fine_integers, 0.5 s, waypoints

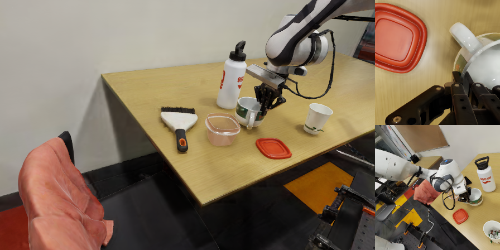R 540 -321 89, 1 1 -100, 97 -23 1, 8. Camera 261 540 534, 49 -68 -54, -75 -64 12
53992,-32056,8928,24642,19428,226,820

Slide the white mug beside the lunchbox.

56593,-30166,9092,24960,19137,17,45
